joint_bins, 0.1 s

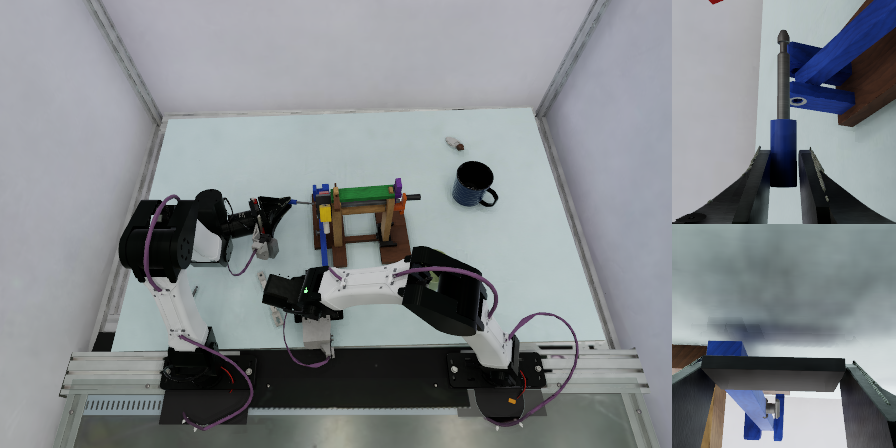R joints 75 120 80 -42 24 -111, 205 75 21, 43 2 -90, -7 100 -1, 56. L joints -1 112 33 63 69 86, 378 149 86, 31 -95 -9, -34 -2 -94, 12. Camera -185 7 961, 50 2 -87, 0 -100 -3

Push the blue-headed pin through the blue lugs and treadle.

128 128 128 128 128 128 45 128 128 128 128 128 128 0
